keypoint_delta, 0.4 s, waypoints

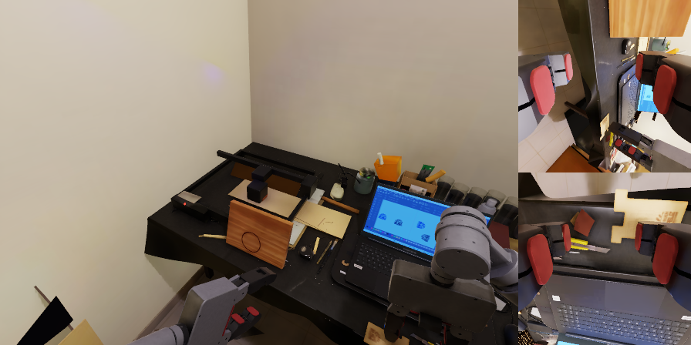R 420 760 296, 14 99 -3, -86 14 48, 106. L -1 701 399, 55 57 61, 38 -82 43, 106. Base. Camera 802, -1 56 83, 100 1 0

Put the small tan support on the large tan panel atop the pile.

R488502481493506507491497506 L500500500501500500500500500 B500500500
